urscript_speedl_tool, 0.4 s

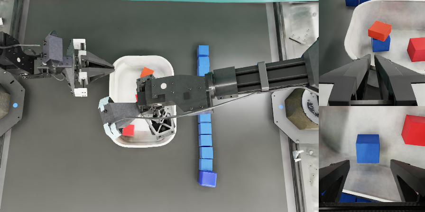R 12 601 110, 2 100 0, -35 0 94, 45. L -119 601 235, 97 24 9, 10 -1 -100, 0. Camera 677, 4 98 21, 100 -4 0

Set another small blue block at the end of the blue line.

speedl(in_tool([-0.010, -0.010, 0.050, -0.01, 0.02, 0.01]), a=5) # right
rq_move(49) # right
speedl(in_tool([0.000, 0.000, -0.001, 0.00, 0.00, 0.00]), a=5) # left
rq_move(255) # left
